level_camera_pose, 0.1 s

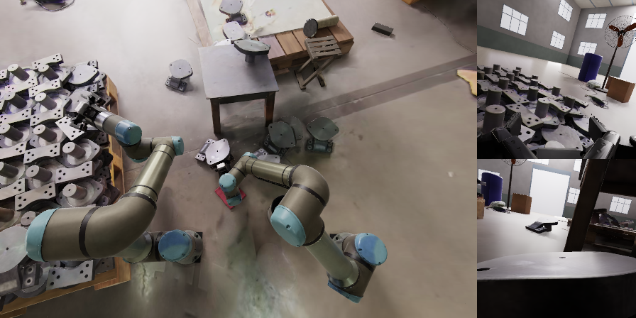R -130 1064 526, -30 13 95, 93 -17 32, 50. L -646 663 526, -86 11 49, 47 -20 86, 88. Camera 1107, -1 91 41, 100 2 0
R468766382470513595593483532050 L339666381414511549547480586088

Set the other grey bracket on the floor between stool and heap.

R467770382470514594593482532010
